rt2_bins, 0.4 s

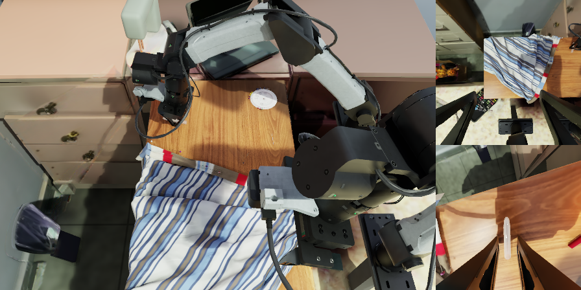R 481 -208 14, 11 -4 -99, -26 -96 1, 31. L 274 212 307, 47 -1 -88, 1 -100 1, 98. Camera 368 405 797, 0 -56 -83, -100 0 0

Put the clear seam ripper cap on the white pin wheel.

0 128 128 128 128 128 128 255 128 128 128 128 128 128 0
